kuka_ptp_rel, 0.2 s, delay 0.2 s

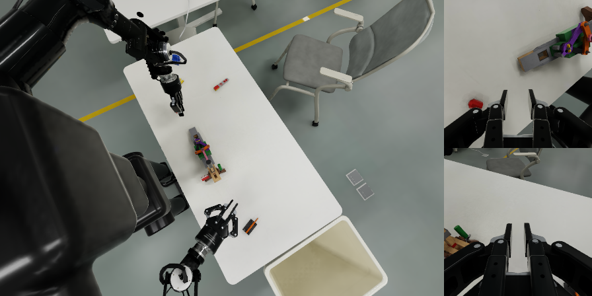R joints 9 -50 7 103 41 27 39, 291 -203 191, 83 37 -42, 43 -90 5, 17. L joints -71 35 38 -67 -101 25 37, 276 253 102, -9 -45 -89, -38 -81 45, 33. Camera 280 -142 846, 11 21 -97, 89 -46 0

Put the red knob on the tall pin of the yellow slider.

R: GRIP(16.8)
L: PTP_REL {A1 0.93, A2 -0.20, A3 -0.61, A4 0.91, A5 -6.77, A6 4.25, A7 -6.50}
L: GRIP(32.6)
